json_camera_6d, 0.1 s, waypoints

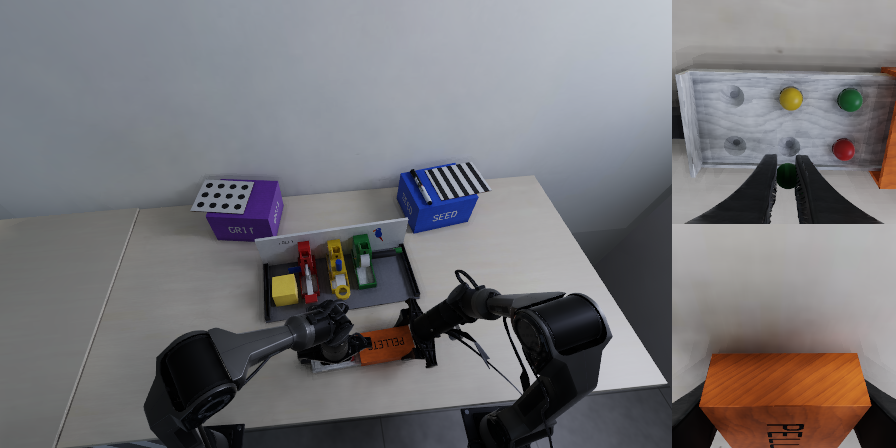R 169 295 852, -47 60 65, 15 78 -61, 72. L 0 314 804, 4 62 79, 99 -15 7, 12. Camera 874, -3 -62 -79
{"right": {"position": [0.169, 0.295, 0.852], "rotation": [0.867, 0.191, 0.460, 0.152, 0.778, -0.610], "gripper": 0.072}, "left": {"position": [0.000, 0.314, 0.804], "rotation": [-0.158, -0.774, 0.613, 0.987, -0.148, 0.067], "gripper": 0.012}}

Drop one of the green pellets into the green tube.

{"right": {"position": [0.169, 0.291, 0.854], "rotation": [0.875, 0.216, 0.433, 0.110, 0.782, -0.614], "gripper": 0.043}, "left": {"position": [0.000, 0.311, 0.803], "rotation": [-0.156, -0.780, 0.606, 0.987, -0.144, 0.069], "gripper": 0.008}}
